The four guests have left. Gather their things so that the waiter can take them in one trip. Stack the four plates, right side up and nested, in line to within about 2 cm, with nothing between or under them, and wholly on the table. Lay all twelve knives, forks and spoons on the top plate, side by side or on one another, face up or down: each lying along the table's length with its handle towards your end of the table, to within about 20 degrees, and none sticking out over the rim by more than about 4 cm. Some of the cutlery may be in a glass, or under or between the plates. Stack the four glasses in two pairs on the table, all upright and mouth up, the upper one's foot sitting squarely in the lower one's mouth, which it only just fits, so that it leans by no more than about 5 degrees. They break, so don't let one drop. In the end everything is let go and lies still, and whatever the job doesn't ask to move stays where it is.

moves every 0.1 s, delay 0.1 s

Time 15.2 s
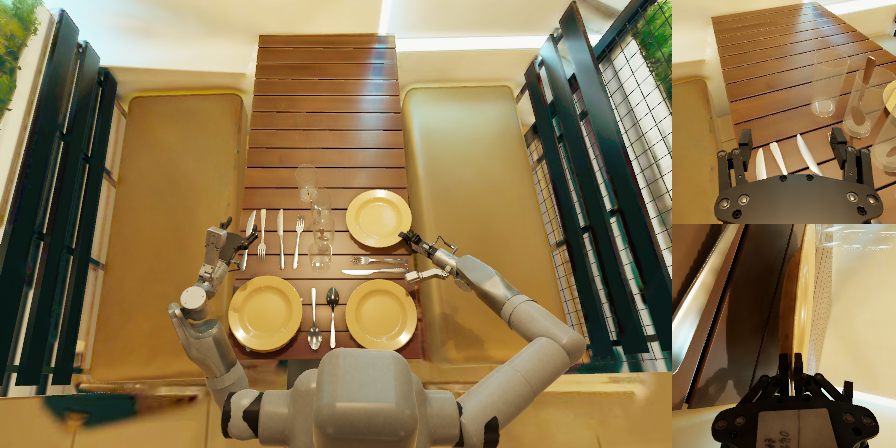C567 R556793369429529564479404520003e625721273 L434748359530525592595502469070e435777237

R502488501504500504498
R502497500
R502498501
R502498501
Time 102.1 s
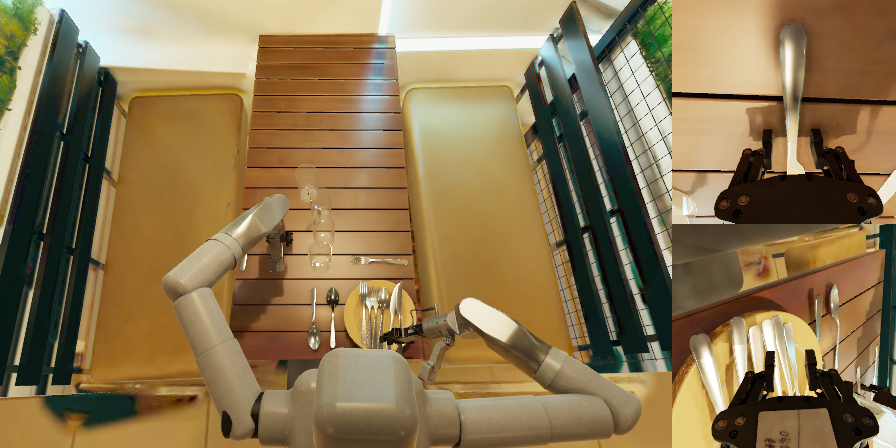C567 R536782281429570487429431515026e637707241 L454805363500600500400500494033e420702303

L500500500
hold
hold
hold
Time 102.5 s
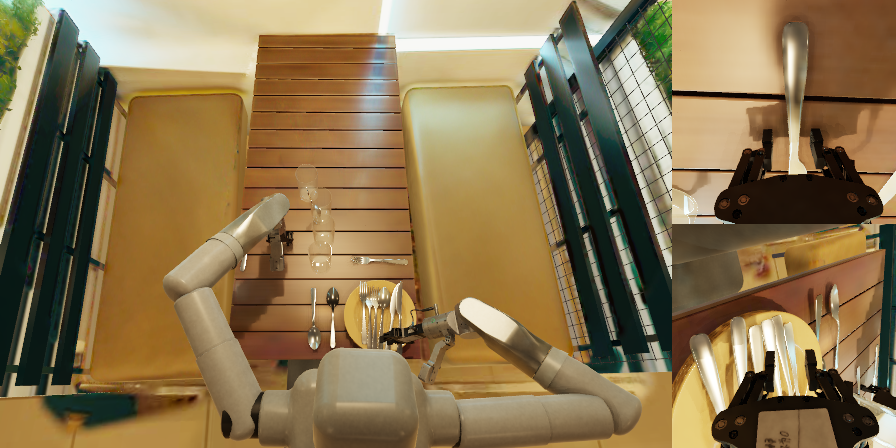C567 R536782281429570487429431515026e637707241 L454805363500600500400500494033e421702303

L499501500500500500486
L499502500500500500486
L500502500500500500483
L500502500500500500490
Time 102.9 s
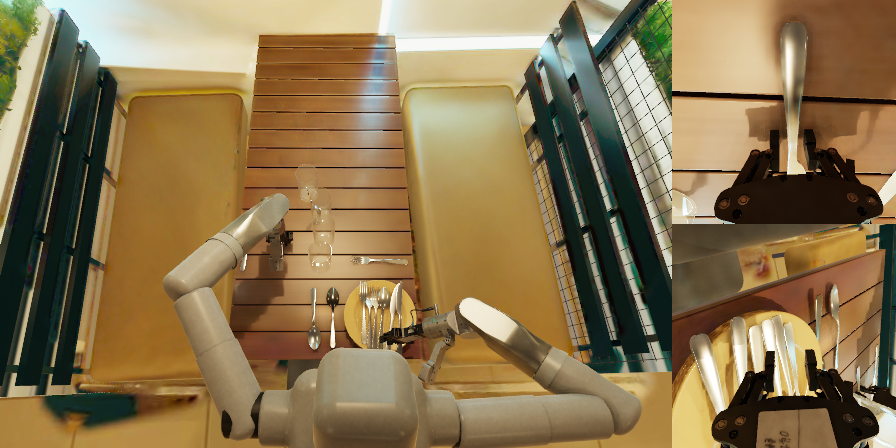C567 R536782281429570487429431515026e637707241 L454805363500600500400500494017e421702303

L500502500500500500484
L500502500500500500488
L500492499500500500490
L500483499500500500490
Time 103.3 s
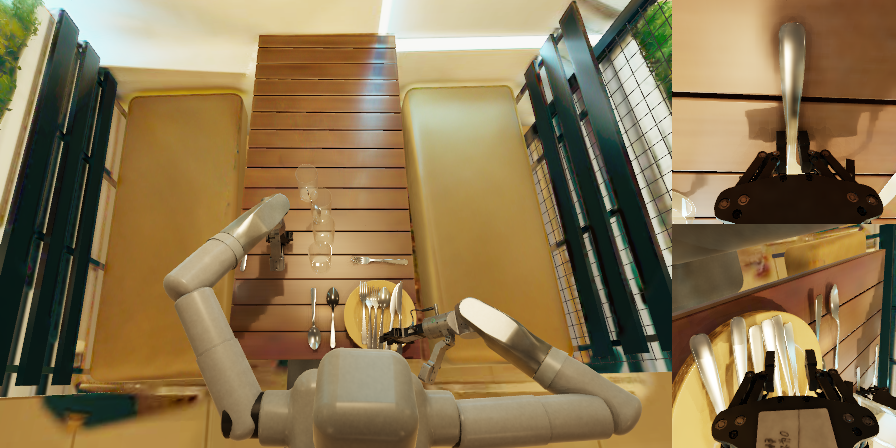C567 R536782281429570487429431515026e637707241 L454805363500600499400500494011e420701303

L500472501501500500490
L499468502
L499480502
L499493502
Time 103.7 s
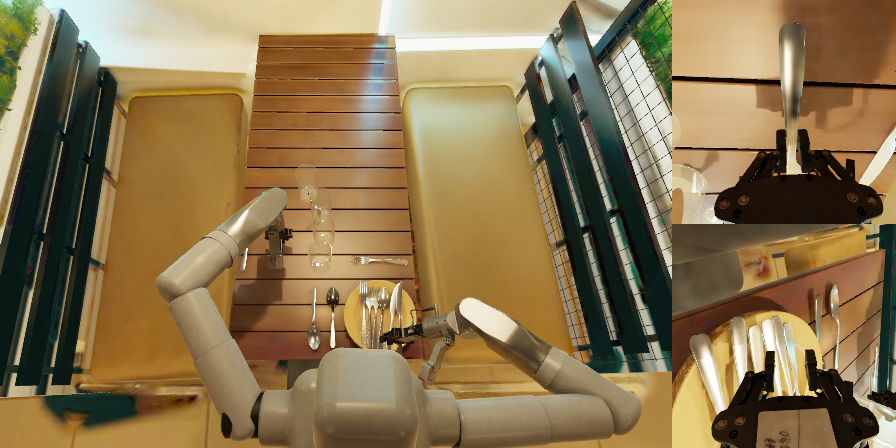C567 R536782281429570487429431515026e637707241 L454795363500600500400500494011e419697301

hold
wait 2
R496489509497504503510 L498496489
R492478518494509506510 L496494477
R492475524494510506506 L496495473
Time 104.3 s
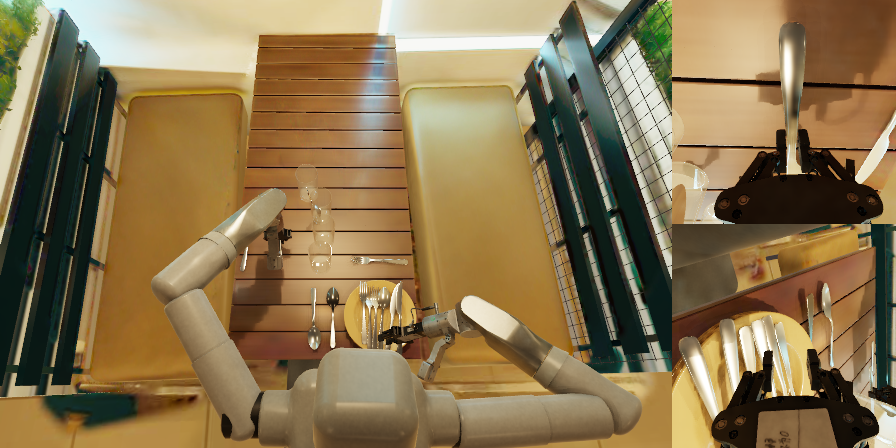C567 R534777284425565488434429523035e637707241 L453794359500600500400500494011e416695299

R491475524493510507500 L496496473
R493480521495508505500 L497497477
R493481521495508505500 L496498475500501499490
R491477523493509506500 L495498469
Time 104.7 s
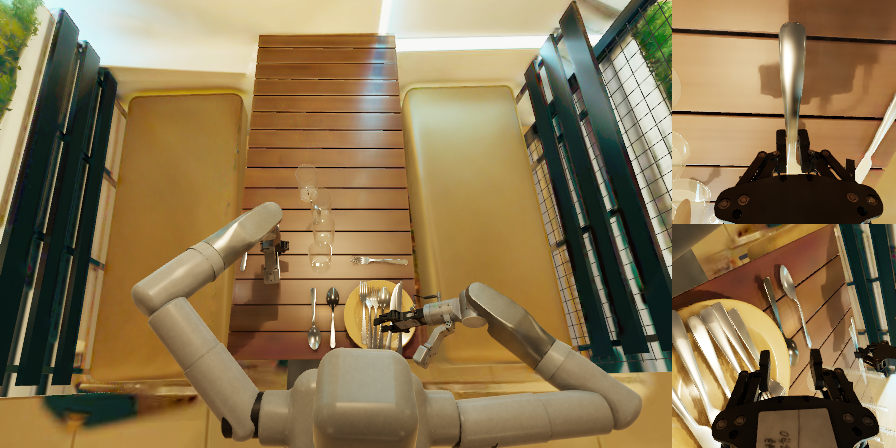C567 R530767292418556492445426539035e637706244 L452793348500600500400500495011e408693292

R491478525493510506500 L496498465
R490479526494510506500 L499497465
R489481527493510506500 L502497466e482503481
R488483528493509506500 L504497466500501500490e484504482
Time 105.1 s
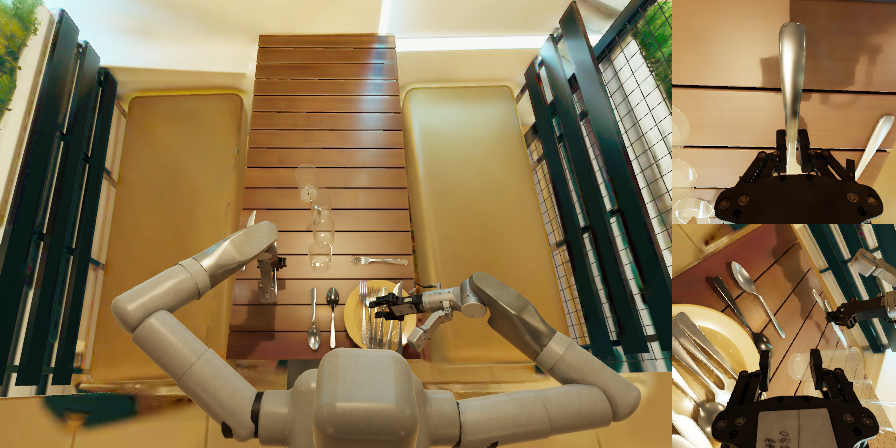C567 R526758302412547498460427555035e636705248 L451792334500600500400500495011e401692285

R488487529494509506500 L510496467
R488489530494510507500 L513495468
R487492530493510507500 L516496468
R486495531492509506500 L517497469500502500490
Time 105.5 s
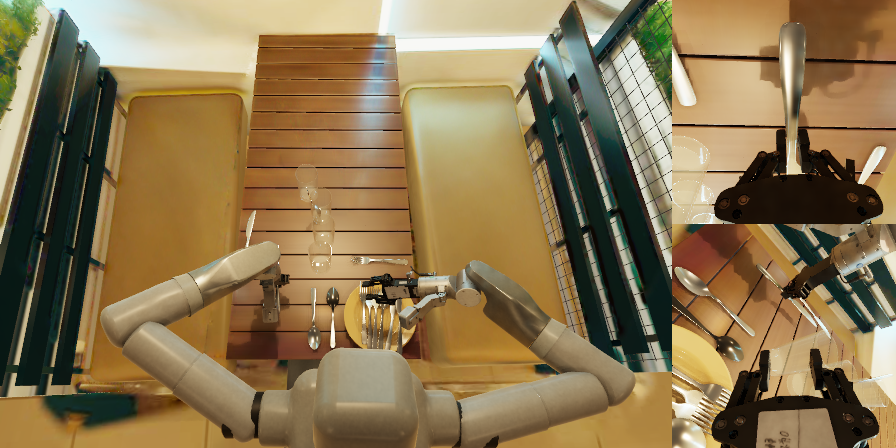C567 R520751315408538507476429566035e634704256 L456791321500600500400500495011e397692280

R486497531492509506500 L519496470
R486499531492509506500 L521496472
R486502531492509506500 L524496473
R485503531493510506500 L525496475
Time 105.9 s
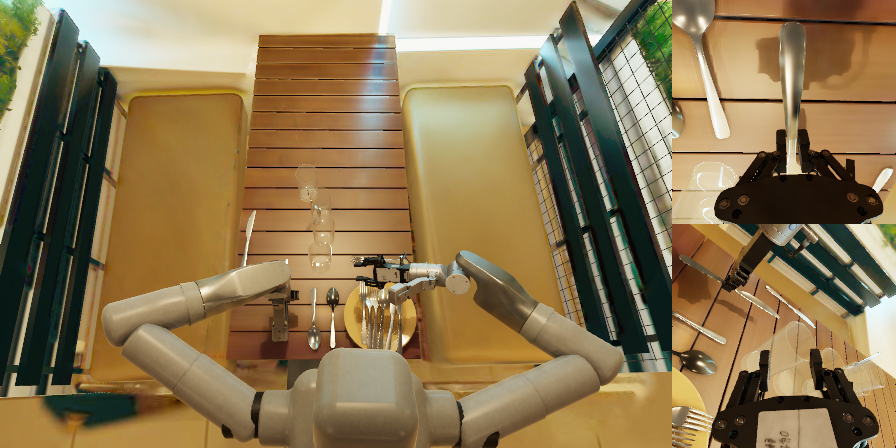C567 R514749328406530516493436577035e630704265 L464789309500600500400500496011e398691282

R485504531493510506500 L526496476
R485503530492509506500 L527496476500502499490e520486517
R486504531492509507500 L529496478e525483520
R485504531493509507500 L528496482
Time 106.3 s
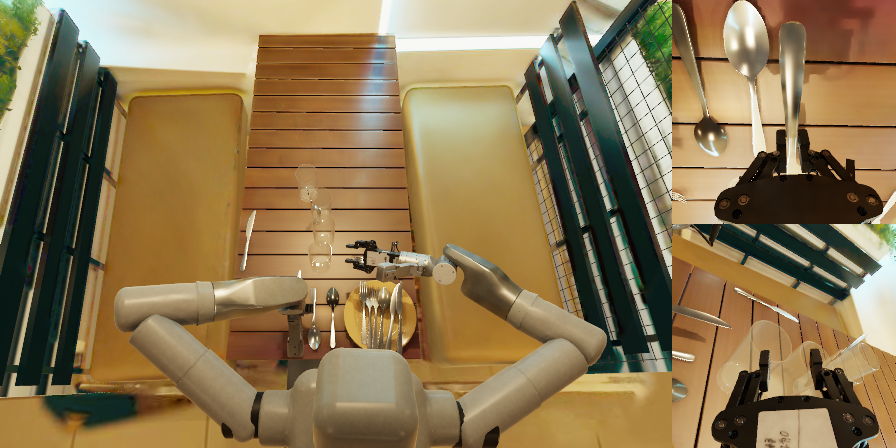C567 R508749341406522527511445583035e625706274 L475788299501600500400501496011e405688288

R485506531492509506500 L531497484
R485505531492509506500 L534497485500503500490
R485506531492510506500 L535497489e541486522
R485508530492510506500 L536497493e543485519
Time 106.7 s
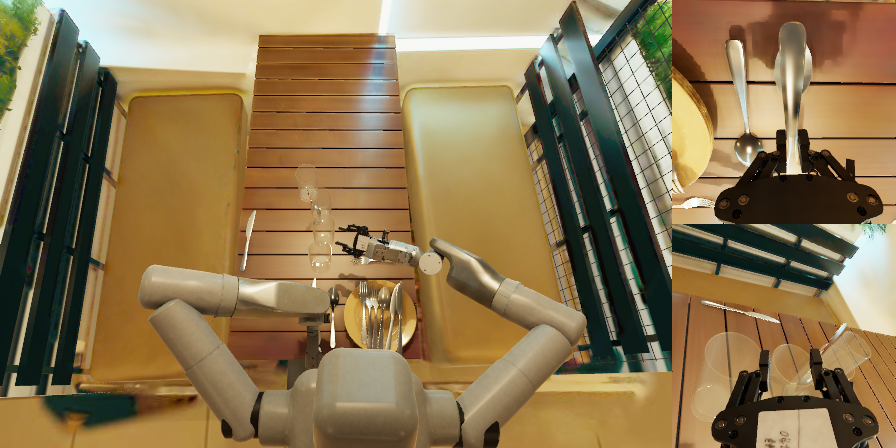C567 R502750354409517538528457586035e619709282 L488787293500600499400500498011e417684297

R484509529493509507500 L535497500
R485510530493509507500 L537497500
R485511530492509506500 L537498501
R485511530492509506500 L537499502e539494509
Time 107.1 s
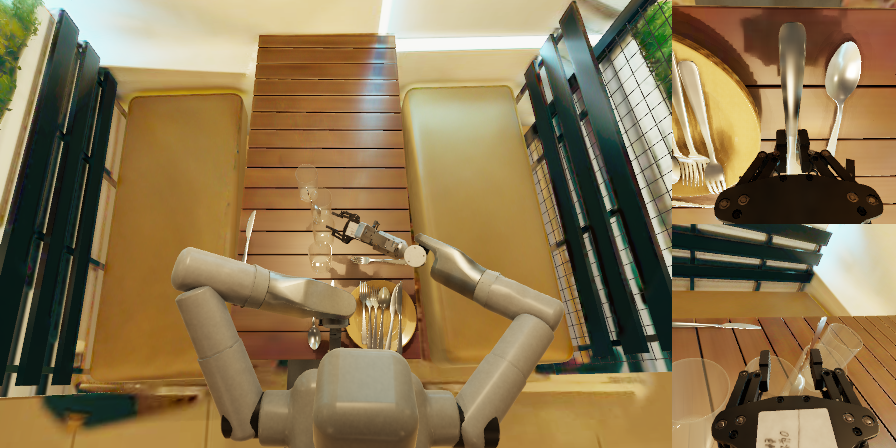C567 R496753367414513549544470585035e611715290 L502786293500600500400500499011e433681303

R484511529493509507500 L537500503500502499490e540493507
R484513529492510507500 L537500506
R482512527492510506500 L532507503
R480510526493509506500 L526515501
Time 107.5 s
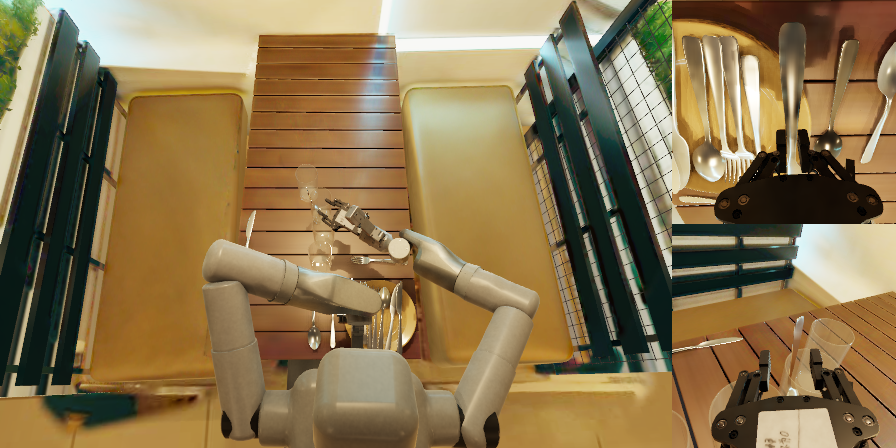C567 R490756379421510560559484580035e603720295 L515787295500600500400500500011e446682306

R486506514496504504500 L515519500
R495505503 L505520500
R500503501 L501512499500500500514
R500502500 L501504499500500500508
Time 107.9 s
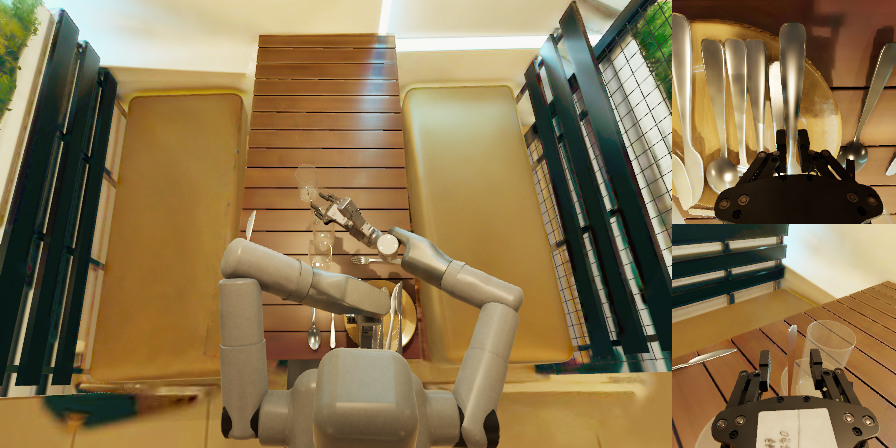C567 R487757383423510563562489578035e598723297 L519793295500600500400500500012e452685308

R500502500 L502500500500500500506
R500502500 L502499500
R500502500 L501490500
R500502500 L502482500e493494498
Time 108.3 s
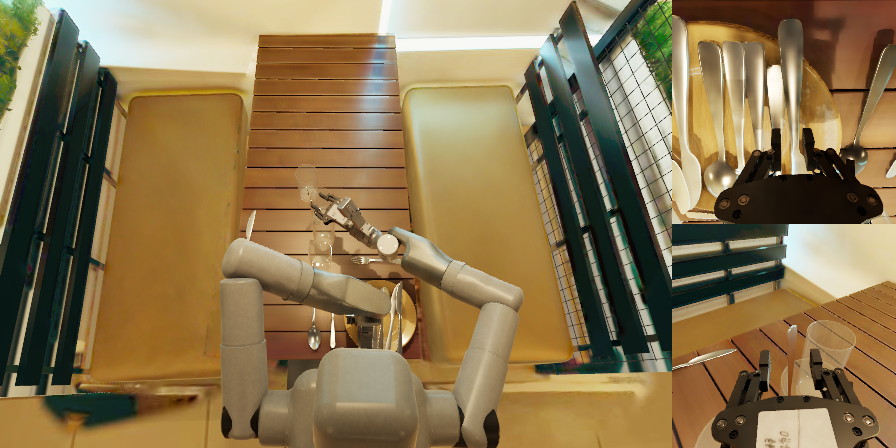C567 R487757383423510563562489578035e598723297 L518792294499600500400499500019e452685308

R500502500 L503485501
L502488499
L501488499
L502488500
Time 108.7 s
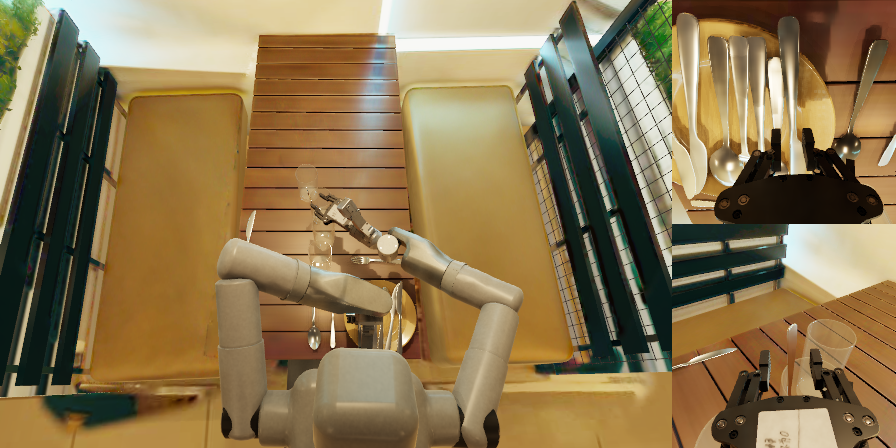C567 R487758383423510563562489578035e598723297 L519786295500600500400500500019e450683307

L502490500
L501491500e500489496
L501492500e501488495
L501493502
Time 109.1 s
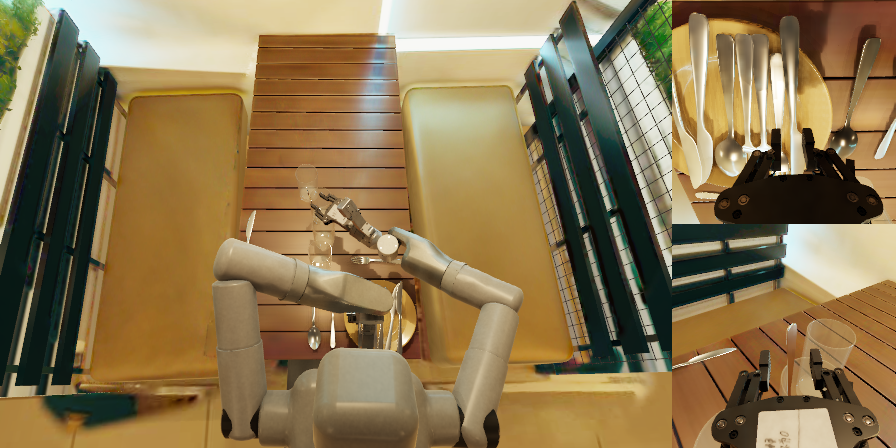C567 R487758383423510563562489578035e598723297 L519782295500600500400500500019e450680306

L501494500
L501495500
L501497500
L501498500e501495498
